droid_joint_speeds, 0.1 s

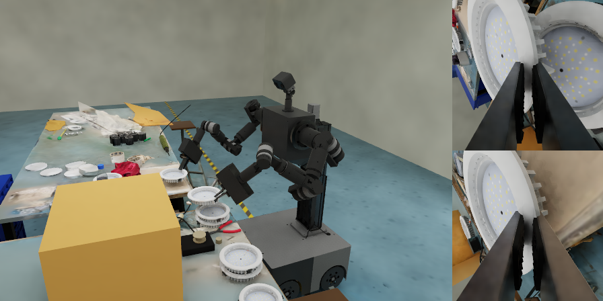R joints 149 -102 59 72 18 -81 -79, 674 -134 61, 61 39 -69, -60 -33 -72, 5. L joints -139 -58 111 -86 -71 83 121, 641 364 119, 41 -59 -69, -39 57 -72, 5. Torso joints 433. Base. Head 0 34. Camera 1127 1628 828, -36 -87 -34, -92 38 0

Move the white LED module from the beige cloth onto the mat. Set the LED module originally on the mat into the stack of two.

[-0.16, 0.00, -0.01, -0.10, -0.06, 0.19, 0.01, 1.00, 0.17, 0.23, -0.25, 0.04, -0.21, 0.07, 0.32, 1.00, 0.000, 0.000, 0.000, 0.00, 0.00, 0.00]
